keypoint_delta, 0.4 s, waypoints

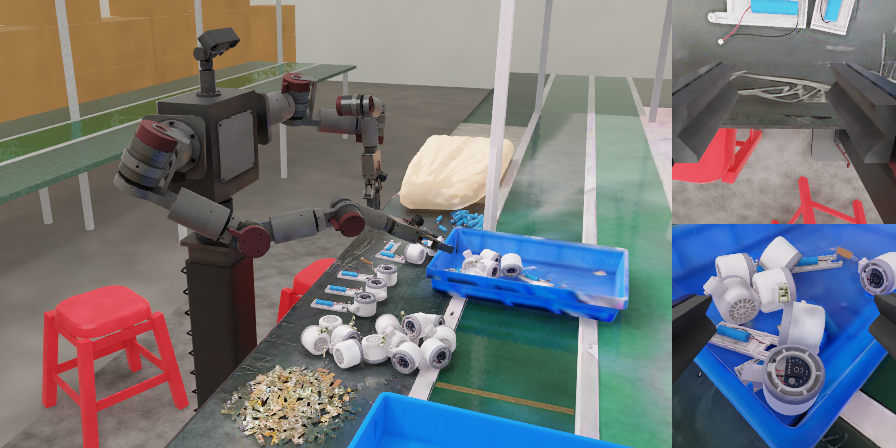R 308 711 1777, 84 43 33, 37 0 -93, 79. L 126 724 2118, 7 100 -2, -33 1 -94, 51. Camera 863, 0 34 94, 100 0 0

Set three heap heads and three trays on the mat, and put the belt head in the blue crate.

done
